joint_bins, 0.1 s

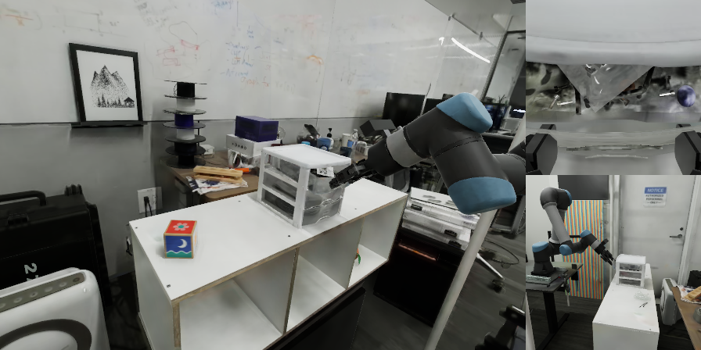R joints -199 -72 134 -197 -77 -13, 587 -1 438, 72 -1 -69, -2 -100 0, 67. Camera 250 544 654, 72 -60 -34, -61 -78 8

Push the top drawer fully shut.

129 129 126 129 127 129 201
